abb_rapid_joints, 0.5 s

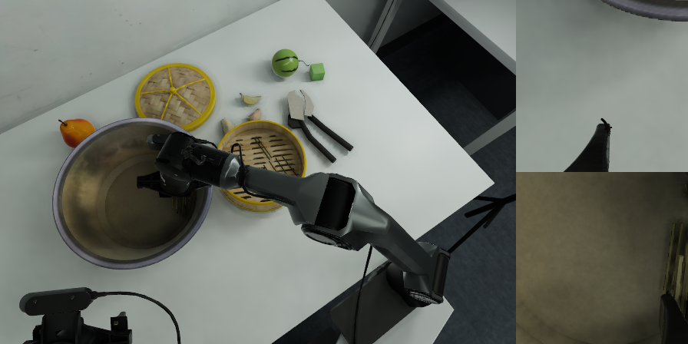R joints 35 137 -127 3 70 64, 424 33 82, 16 19 -97, -44 -86 -25, 11. L joints -12 66 -54 0 61 16, 251 243 187, 35 -7 -94, -46 -88 -10, 77. Camera 144 1 783, 29 -20 -94, -54 -84 1
T_ROB_R: MoveAbsJ [35.1,136.9,-126.8,3.4,70.1,64.1], vmax, fine, tool0;
T_ROB_R: g_MoveTo 11.3;
T_ROB_L: MoveAbsJ [-11.9,65.6,-54.0,0.1,60.9,15.5], vmax, fine, tool0;
T_ROB_L: g_MoveTo 77.3;

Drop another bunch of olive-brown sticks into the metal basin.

T_ROB_R: MoveAbsJ [35.2,137.1,-128.1,3.4,71.3,64.4], vmax, fine, tool0;
T_ROB_R: g_MoveTo 0.0;
T_ROB_L: g_MoveTo 78.4;
